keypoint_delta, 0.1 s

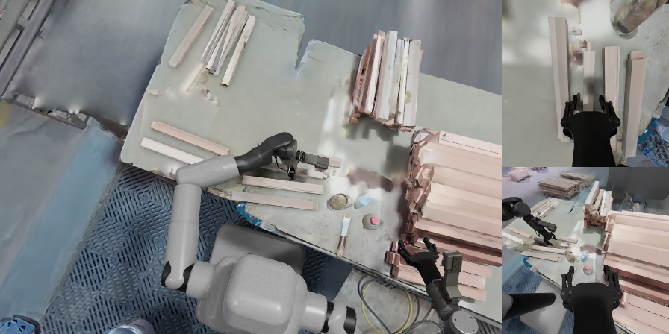R 494 1119 14, -11 55 83, 99 5 10, 72. L 179 1398 302, 26 96 -7, -21 -1 -98, 55. Camera 1447, 0 98 22, 100 0 0

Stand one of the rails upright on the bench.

R478540501481446515478469521 L501516500499502505497501497
